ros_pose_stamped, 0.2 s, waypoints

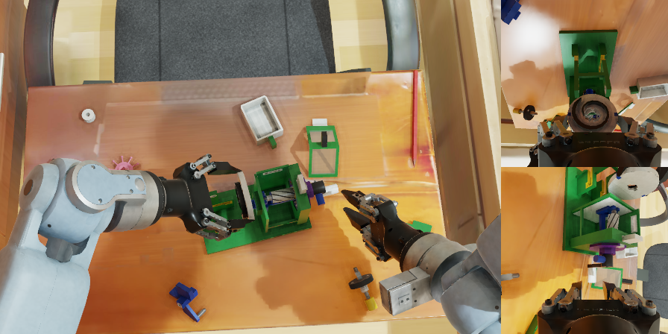R 375 -164 59, 61 40 -68, 69 15 71, 30. L 376 -7 117, 18 -69 -71, 98 20 6, 73. Camera 102 -2 1099, 31 -2 -95, -5 -100 0
right_pose: {position: {x: 0.3747, y: -0.1642, z: 0.0589}, orientation: {x: 0.538, y: 0.743, z: 0.371, w: 0.144}}
right_gripper: {position: 0.0304}
left_pose: {position: {x: 0.3763, y: -0.0065, z: 0.1167}, orientation: {x: 0.593, y: 0.708, z: -0.223, w: 0.312}}
left_gripper: {position: 0.0735}

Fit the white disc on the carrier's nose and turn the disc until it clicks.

right_pose: {position: {x: 0.3748, y: -0.1642, z: 0.0590}, orientation: {x: 0.538, y: 0.743, z: 0.371, w: 0.144}}
right_gripper: {position: 0.0309}
left_pose: {position: {x: 0.3756, y: -0.0062, z: 0.1060}, orientation: {x: 0.593, y: 0.709, z: -0.222, w: 0.312}}
left_gripper: {position: 0.0632}
